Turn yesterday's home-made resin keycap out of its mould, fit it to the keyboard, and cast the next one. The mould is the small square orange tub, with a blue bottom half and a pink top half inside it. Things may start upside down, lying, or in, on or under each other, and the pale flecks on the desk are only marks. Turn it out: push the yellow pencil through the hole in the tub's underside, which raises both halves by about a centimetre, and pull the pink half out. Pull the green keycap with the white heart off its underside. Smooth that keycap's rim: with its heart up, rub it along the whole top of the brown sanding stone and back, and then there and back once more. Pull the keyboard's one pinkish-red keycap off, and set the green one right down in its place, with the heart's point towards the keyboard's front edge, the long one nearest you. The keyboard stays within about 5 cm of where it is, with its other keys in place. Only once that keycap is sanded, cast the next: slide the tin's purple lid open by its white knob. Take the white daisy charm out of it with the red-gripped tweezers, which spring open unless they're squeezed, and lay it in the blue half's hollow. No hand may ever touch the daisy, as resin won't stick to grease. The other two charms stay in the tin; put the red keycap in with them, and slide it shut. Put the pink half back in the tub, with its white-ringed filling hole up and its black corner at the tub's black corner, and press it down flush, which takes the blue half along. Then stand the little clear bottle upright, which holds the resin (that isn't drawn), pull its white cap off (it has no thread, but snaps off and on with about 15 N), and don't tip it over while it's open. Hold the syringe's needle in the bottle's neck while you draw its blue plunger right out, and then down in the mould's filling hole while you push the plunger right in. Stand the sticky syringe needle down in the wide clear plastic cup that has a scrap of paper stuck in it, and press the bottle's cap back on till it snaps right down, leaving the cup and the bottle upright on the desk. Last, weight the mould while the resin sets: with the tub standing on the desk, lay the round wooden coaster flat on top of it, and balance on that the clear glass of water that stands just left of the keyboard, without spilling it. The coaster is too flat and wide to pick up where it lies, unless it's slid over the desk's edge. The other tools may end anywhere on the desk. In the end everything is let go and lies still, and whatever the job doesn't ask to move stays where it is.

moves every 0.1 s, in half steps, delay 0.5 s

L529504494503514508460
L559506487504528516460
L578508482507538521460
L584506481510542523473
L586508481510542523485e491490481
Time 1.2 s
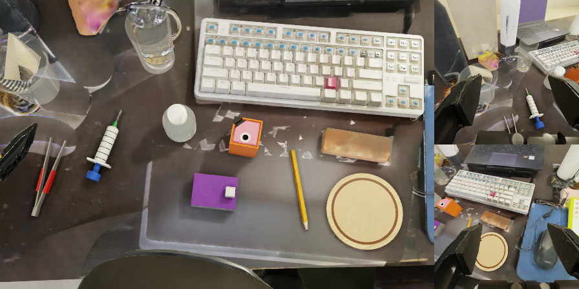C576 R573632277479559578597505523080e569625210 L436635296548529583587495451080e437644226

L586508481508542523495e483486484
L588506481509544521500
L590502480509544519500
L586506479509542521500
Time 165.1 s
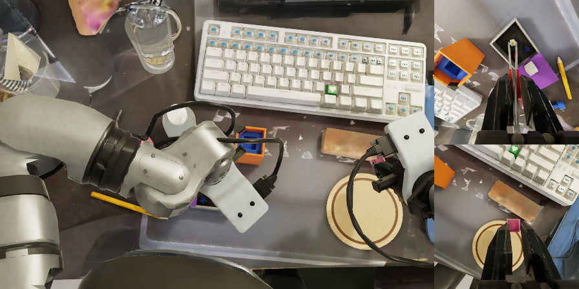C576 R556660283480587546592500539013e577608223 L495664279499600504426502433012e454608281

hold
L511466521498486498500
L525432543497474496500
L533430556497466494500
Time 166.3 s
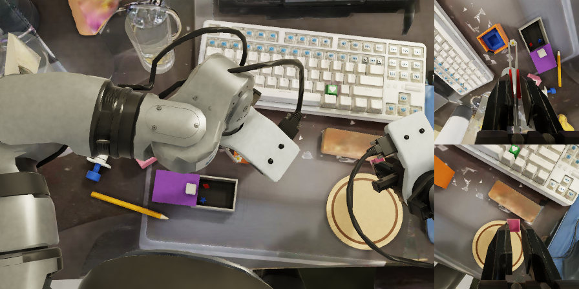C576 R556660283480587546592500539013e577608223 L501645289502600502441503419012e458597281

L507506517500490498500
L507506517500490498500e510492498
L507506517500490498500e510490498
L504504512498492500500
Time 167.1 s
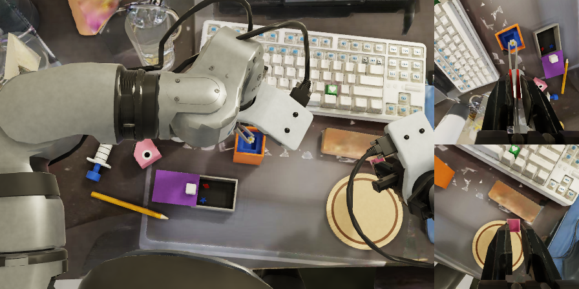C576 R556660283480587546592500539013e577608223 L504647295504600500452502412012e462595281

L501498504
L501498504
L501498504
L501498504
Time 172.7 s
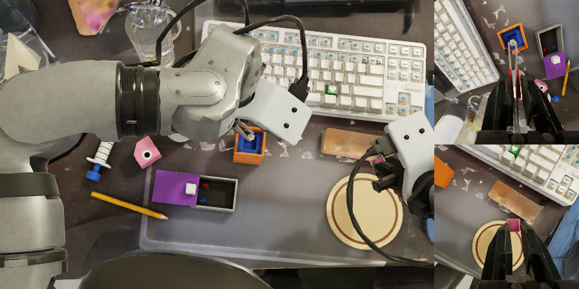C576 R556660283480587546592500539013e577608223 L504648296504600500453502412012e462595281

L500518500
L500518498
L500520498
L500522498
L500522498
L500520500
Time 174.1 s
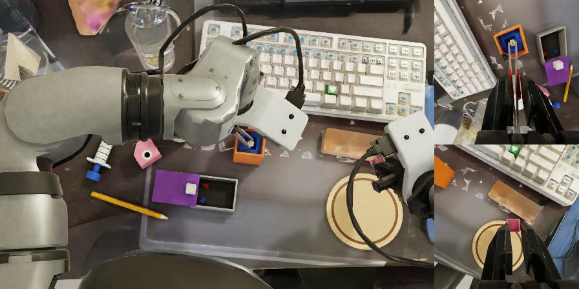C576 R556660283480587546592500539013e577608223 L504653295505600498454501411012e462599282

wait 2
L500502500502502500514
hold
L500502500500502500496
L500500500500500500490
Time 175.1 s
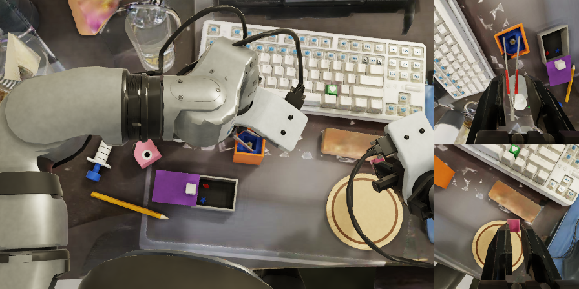C576 R556660283480587546592500539013e577608223 L504654295505600499454502411025e462599282

hold
hold
hold
hold
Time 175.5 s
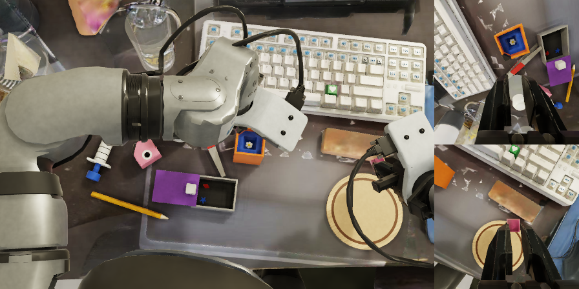C576 R556660283480587546592500539013e577608223 L504654295505600499453502412016e462599282

L500476500
L500450500
L500456500
L501478496
L501496494
L501496496
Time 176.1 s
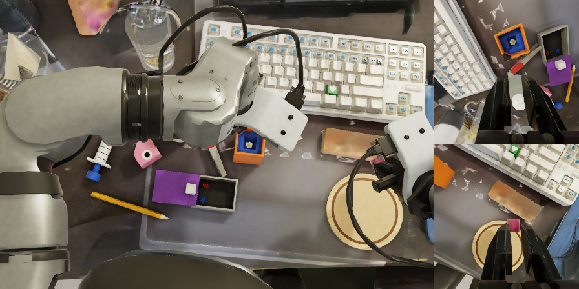C576 R556660283480587546592500539013e577608223 L504654295505600499454502411016e462598282

L502496498
L502496498
L502496498
L502496498
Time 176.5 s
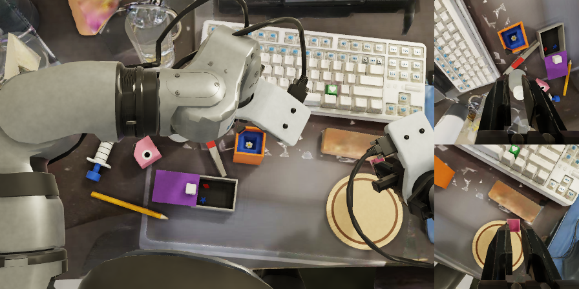C576 R556660283480587546592500539013e577608223 L504648296504600501453502412016e462595281

L502496498
L502496498
L502496498
hold
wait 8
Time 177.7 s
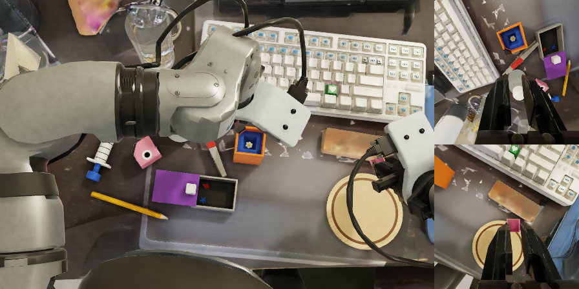C576 R556660283480587546592500539013e577608223 L504648296504600500453502412016e462595281

L494514499502516502506
L487526496505532505506
L481538495505544507500
L481542497507546507500
L483544494507548507500
L483544494507548507500
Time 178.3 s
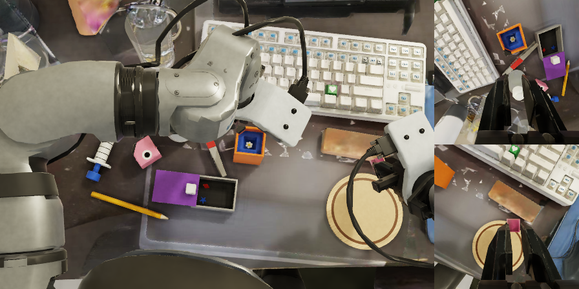C576 R556660283480587546592500539013e577608223 L504648295505600500453502412017e461595281

L483540494505546507500
L485534496505538505500
L487530496503532506500
L491522495503520504500
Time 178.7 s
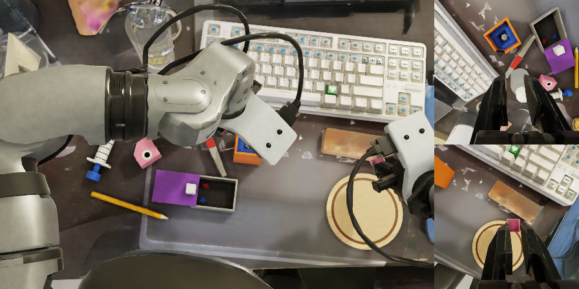C576 R556660283480587546592500539013e577608223 L501653294502600501434502425021e458596281

L491518497503518504500
L491518497503516504500
L491522495501520504500
L491522495501520504500
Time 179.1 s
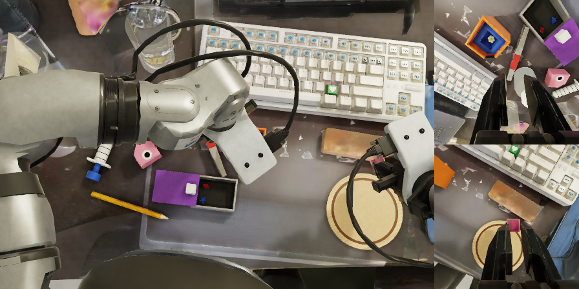C576 R556660283480587546592500539013e577608223 L499658294500600504418502443021e456598281

L489522496502520502500
L492516499502512502500
L494510499500506502500
L497508496
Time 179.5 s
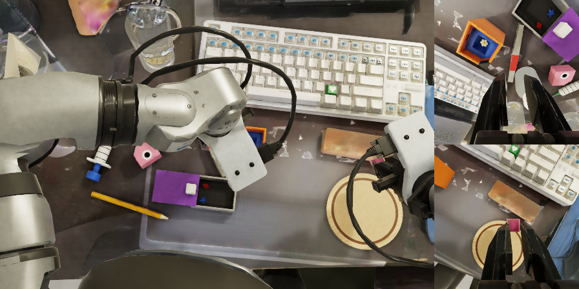C576 R556660283480587546592500539013e577608223 L498661293499600505412502452021e455599281

L499506496
L497506496
L497506496
L498506498
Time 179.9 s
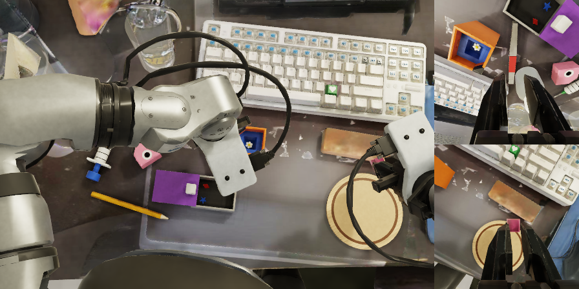C576 R556660283480587546592500539013e577608223 L497663293499600507408502460021e454599281

L498506498
L497506496
L497506496
L497506496
L498506498
L498506498
L498506498
L500506498
L500506498
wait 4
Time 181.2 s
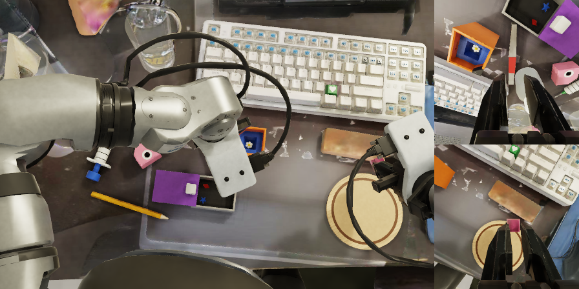C576 R556660283480587546592500539013e577608223 L497663293499600506408501461021e454599281

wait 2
L498524502
L497544505
L497552507
L497530509
L499524506502502502500
L499524504
L496528503
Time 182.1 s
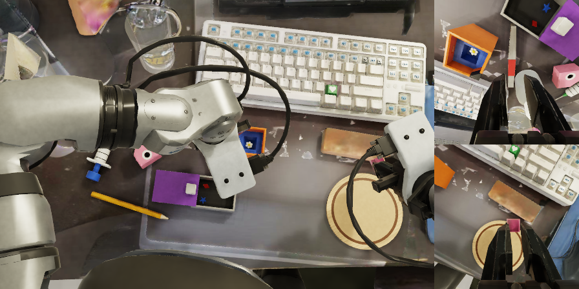C576 R556660283480587546592500539013e577608223 L497665293498600506408501461021e455601281

L497522505
L499518504
L500516502
L498516500
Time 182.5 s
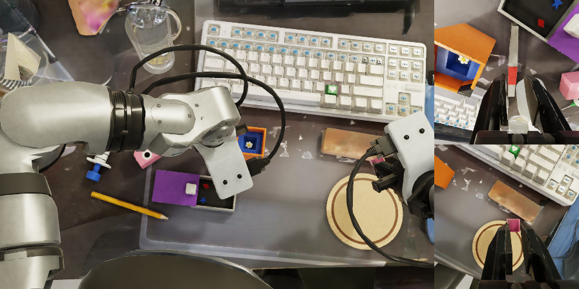C576 R556660283480587546592500539013e577608223 L497672293498600506408501462021e456605281

L498516500
L498514502
L500508500
hold
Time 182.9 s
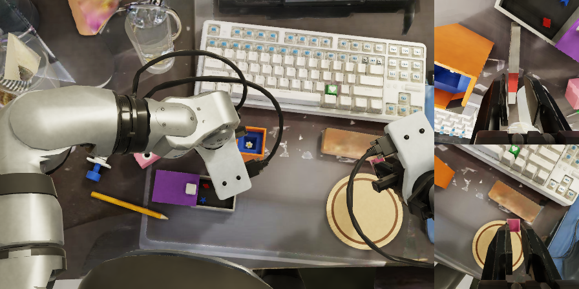C576 R556660283480587546592500539013e577608223 L496677294498600506407500462021e457607281

hold
hold
hold
hold
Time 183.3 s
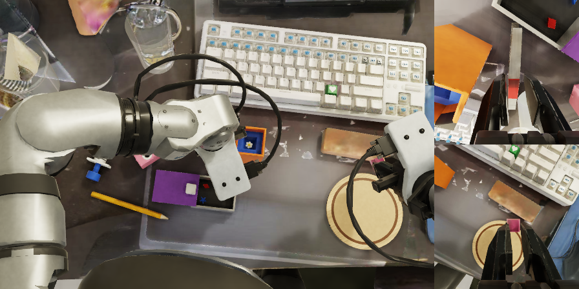C576 R556660283480587546592500539013e577608223 L496679294498600506407501462021e458609281

R485504492501484504490 L500500500500500500479
R467508483499470506490 L500500500500500500479
R456512478497458507490 L500500500500500500489
R450512475497454507490 L500500500500500500489
R444512476497452507490 L500478500500500500489
R438512477499452504490 L500456500
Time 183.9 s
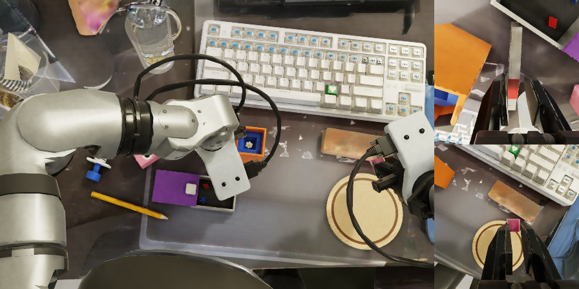C576 R556660283480587546592501539013e577608223 L496680294498600506407500462016e458609281

R430512480498454502490 L502432498
R426514479498458502490 L503420493
R440514481498468500490 L505430491
R446514480497472496490 L504430489
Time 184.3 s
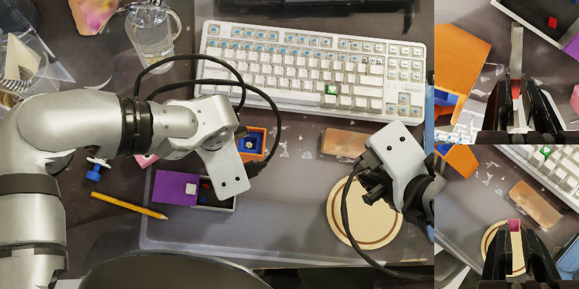C576 R549662280466586539581506559013e577607223 L496679294498600506407501462012e458608281

R443512482497472496490 L502424490
R435512484497468496490 L501414492
R455512485497478496490 L503440491e487476494
R453510485499478496490 L477458483
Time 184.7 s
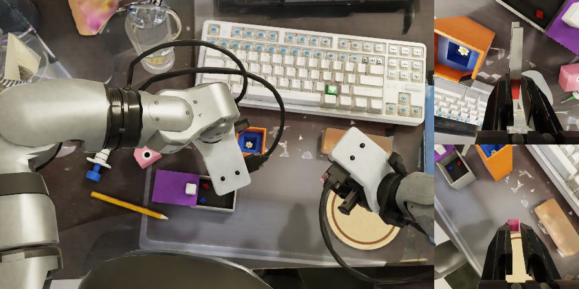C576 R538663278455584530563506577013e577610227 L496669295497600508407501463012e455602281

R445510484501476496490 L450466477
R429508486503470495490 L432462476
R452510487499478494490 L456474478
R453512487499478494490 L454492479
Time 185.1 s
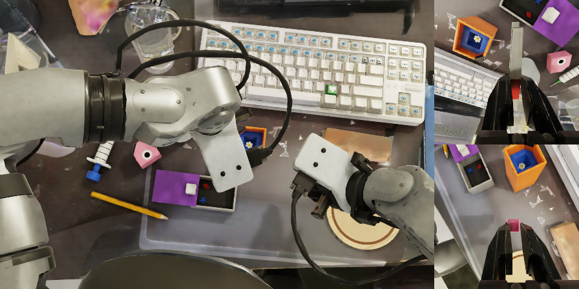C576 R529664277452585523551505586013e575613232 L496657294497600508407500463012e453596281

R444510488501476494490e466528542 L441504485
R429508488503472493490e453530550 L423512485
R454508491503480493490 L446512488
R460516490501480494490 L448520490
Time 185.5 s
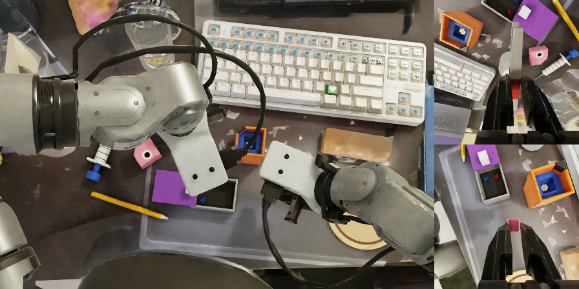C576 R518665275451585517537503593013e571617239 L486650292497600508408500461012e443592277

R456524490501480496490 L440528491500504498490
R442528493501476496490 L424536491
R463522496501484496490 L446528494
R481514497501490496490 L450530493
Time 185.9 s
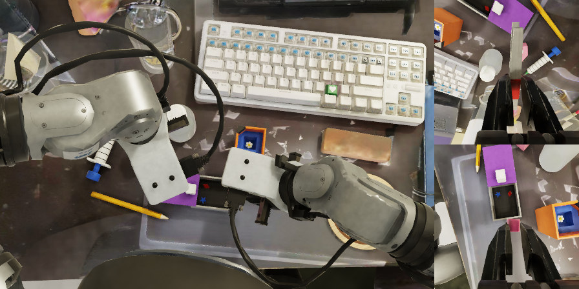C576 R509666275450586512526501597013e566621246 L477650289498600507408501460012e434591272

R497508496 L443536497
R496502499 L426544495
R496500499 L447532496
R496500499 L445532496
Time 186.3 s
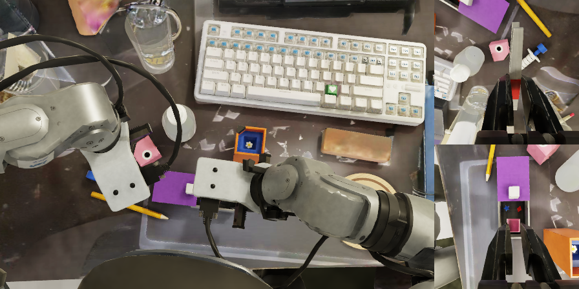C576 R500669273451587507513500599013e560624252 L465654288499600507408502461012e426592263

R496500499 L439536497
R496500499 L422544496
R496500499 L445534494
R496500499 L449536496
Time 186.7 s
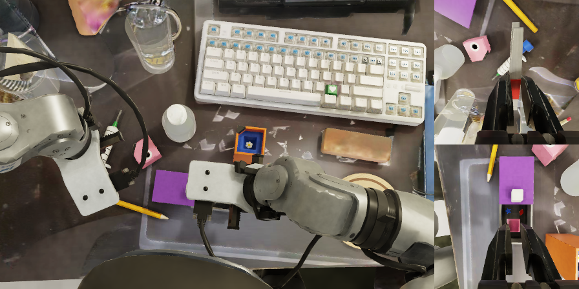C576 R499670273453588506511499599013e558624253 L455660287499600507407502462012e422593258

R496500499 L453536495
L451538495
L461532494
L469524495
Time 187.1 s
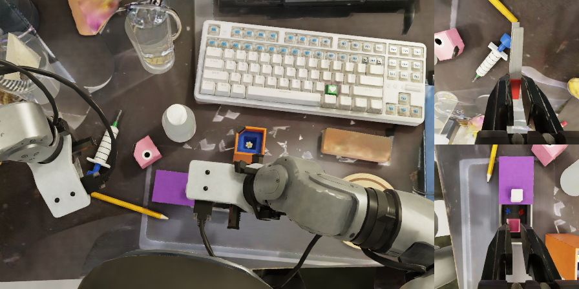C576 R499670273453588506511499599013e558624253 L445666287499600508407502463012e420594255

L481524495
L489524496
L493524495
L491520495
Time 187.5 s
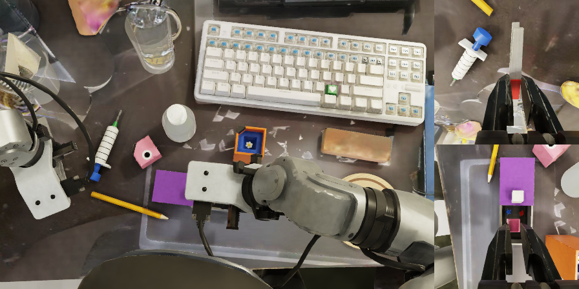C576 R499670273453588506510499600012e558624254 L438672287500600508407502463012e420595255

L491520495
L491520495
L491518495
L491512493
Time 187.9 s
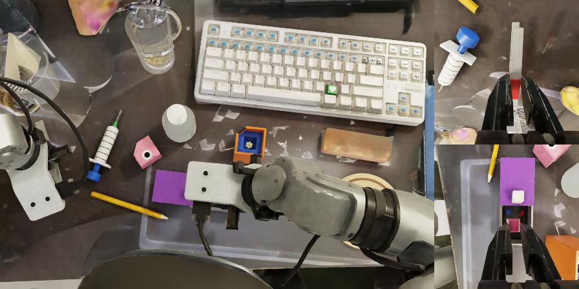C576 R499670273453588506510499600012e558624254 L436676287500600507407503464012e420597256

L491508493e495510495
L493506493
L493506493
L493506493
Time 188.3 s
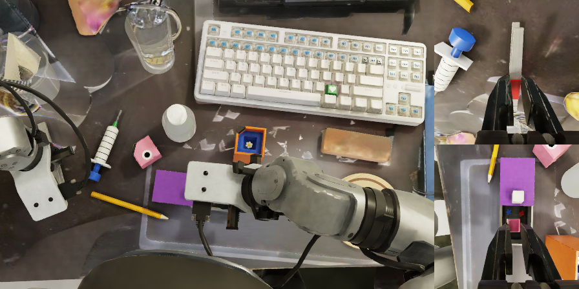C576 R499670273453588506510499600012e558624254 L436679287500600507407503464012e421598257

L493506493
L493506493
L493506493
L493506493
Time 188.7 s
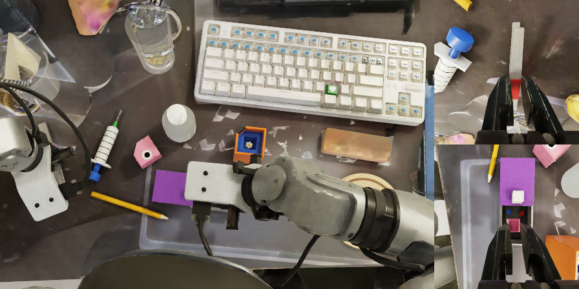C576 R499670273453588506510499600012e558624254 L436679287500600508407503463012e421599257

L493506493
R500508502500502502490 L493506493
R503516504 L493506493
R505520503500504500490 L493506493
R506516501 L493506493
R506516501 L493506493
R502516502 L493506493
R502518502500502500490 L493506493
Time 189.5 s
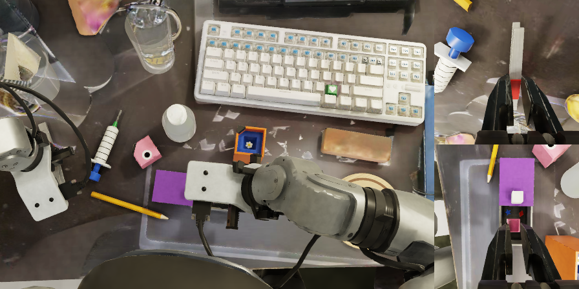C576 R498670273452588506510499599012e558624253 L436679287500600508407503464012e421599257

R502520500498504500490 L493506493
R502514500 L493506493
R502508500 L493506493
L493506493
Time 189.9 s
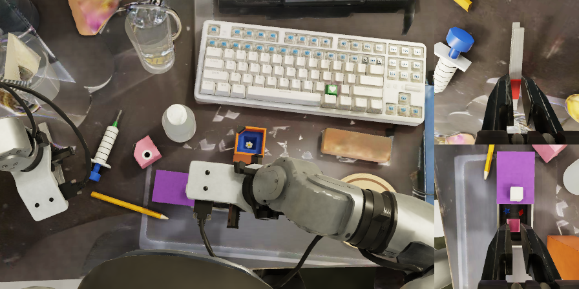C576 R499673274453588506511499599012e558625253 L436679287500600508407503464012e421599257

L493506493
L493506493
R502502498 L493506493
L493506493
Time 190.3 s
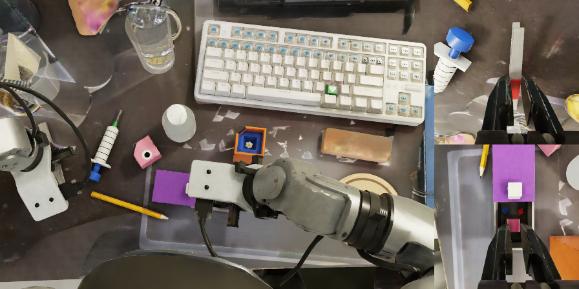C576 R499675274453588507513499599012e558626252 L436679287500600508407503464012e421599257

L493506493
L493506493
L493506493
L493506493
R502500500500500500514 L493506493498498502517
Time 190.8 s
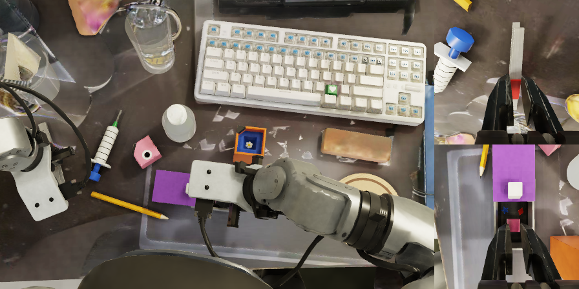C576 R499676274453588506513500599012e558626252 L436679287500600508407503464012e421599257

R500500500500500500509 L493506493498498502517
R500500498500500500506 L493504493498498500513
L495504493
L495504493
L493502493
L493502493
L495502493
L493502493
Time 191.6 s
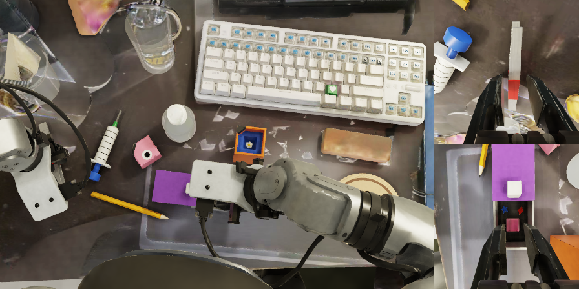C576 R500676274453588507513499599021e558626252 L435680288500600508407503464027e421599257

L499474492496492499500
L503444491493488495500
L509442491491486493500
R508470501503502504500 L518466485488484488500
R518442501503506506500 L522486485486480486500
R525422504503510508500 L520492487487476484500
R539432506504516514500 L521492491487472484500
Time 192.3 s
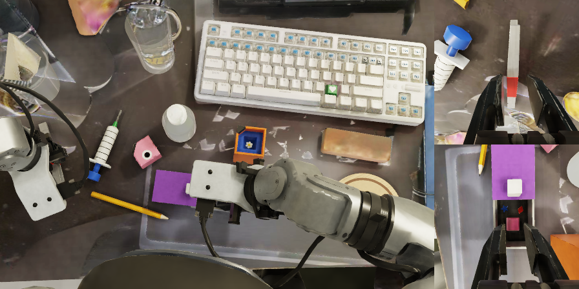C576 R500676274453588507513499599021e558626252 L435677288500600508407503462027e420598256

R556444510507522517500 L525492492487472482500
R554454510509520519500 L523494492487474484500
R553452514511520521500 L525494492487474484500
R553448516512520523500 L529494492485472482500
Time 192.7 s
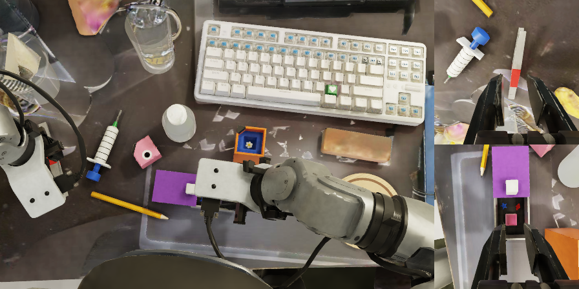C576 R502670274452587509515498599021e561624250 L437671286505600502411505454027e419596254

R551452515509520521500 L527494490485474484500
R549448517512520523500 L531494489485472484500
R558446520513522522500 L537494488485472482500
R558450522513522520500 L536496486485474484500
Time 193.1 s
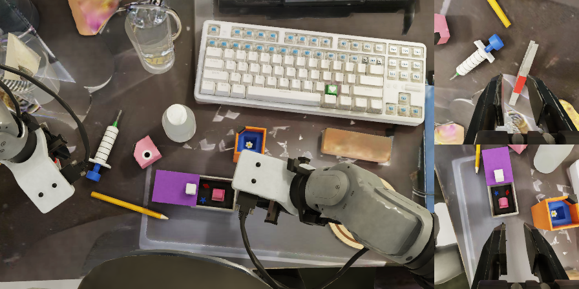C576 R512662275447583517528498596021e569619241 L441670285514599497419509442027e420596254

R563448527513524520500 L542496485485474484500
R565444527515526522500 L550496484483472482500
R565448527513524518500 L548496485485474484500
R540458526514514510500e498494476 L560494483483472482500
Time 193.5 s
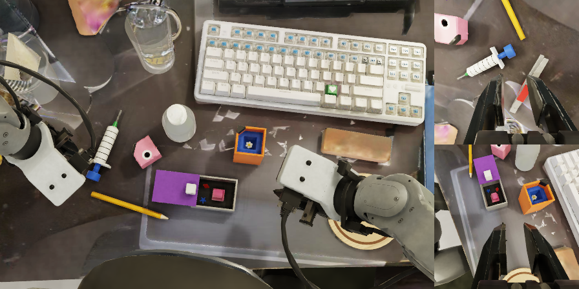C576 R522656275441576527541499591021e575613228 L446669285523597493429512431027e420596254

R522472523510506502500e499504492 L572492481483468478500
R514490512504504499500 L556494483485476484500
R515500506 L558494485485476484500
R513500506 L569494486485474484500
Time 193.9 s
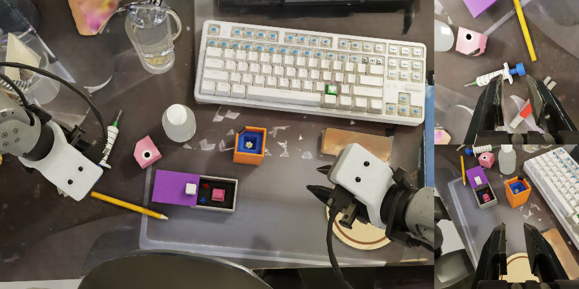C576 R531651276437569537552502585021e577607218 L453668283531594491439513422027e420596255

R511500504 L565492486485476484500
R511500504 L564492484485476484500e503518510
R511500506 L565492488487476484500e506522511
R513500506 L567490488488478486500
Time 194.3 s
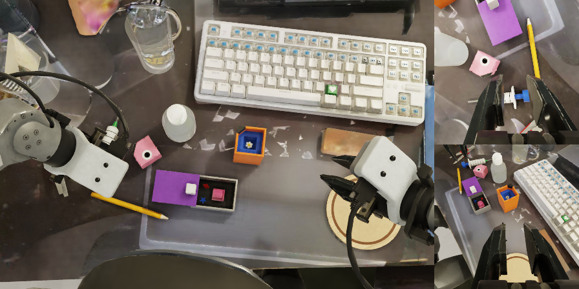C576 R534646278435563544556501583021e577606215 L464667281543590489454511412027e420597256

R513502506 L546486497495484491500
R511500504 L533492493493486493500
R511500504 L531494493493488491500
R511500504 L533494491491488491500
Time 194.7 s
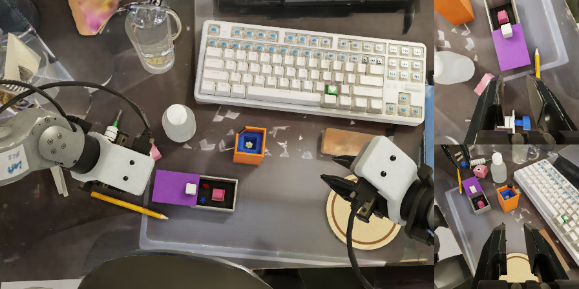C576 R534646278436563543556501583021e577606215 L475667278552585488467507406027e422599259

R513500506 L529494492491490493500
R513500506 L523496490493492495500
R511500506 L521496493495492495500
R511500504 L519496493495492495500
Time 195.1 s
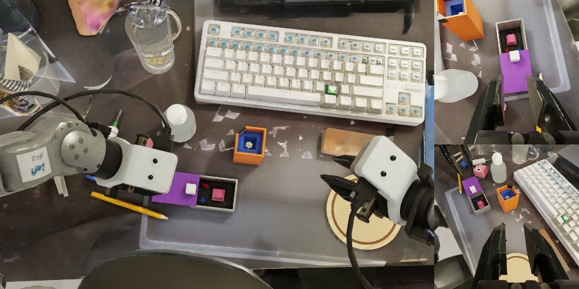C576 R534646278436563544556501583021e577606215 L482665278557582491475506403027e423601261

R511500504 L519496491493494493500
R513500506 L519496491493494495500
R511500506 L513496492495496495500
R511500506 L507496495
